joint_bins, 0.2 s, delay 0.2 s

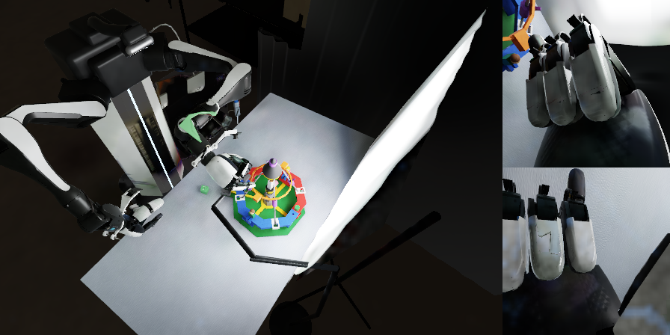R joints -60 -27 52 62 -40 13, 277 -218 125, 50 82 -29, 20 22 96, 91, tips 35 125 70, 36 8 77, 23 74 8, 39 72 -5, 53 72 -17. L joints -3 -100 58 66 85 44, 456 53 258, 9 43 -90, 94 -34 -7, 89, tips 24 -129 74, 26 -14 79, 20 -74 9, 32 -73 -5, 47 -73 -20. Camera 792 -290 1024, -36 40 -84, 74 67 0

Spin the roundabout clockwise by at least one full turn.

128 128 128 128 128 128 255 128 128 128 128 128 128 128 128 128 128 128 128 128 128 128 131 125 129 131 130 127 254 128 128 128 128 128 128 128 128 128 128 128 128 128 128 128
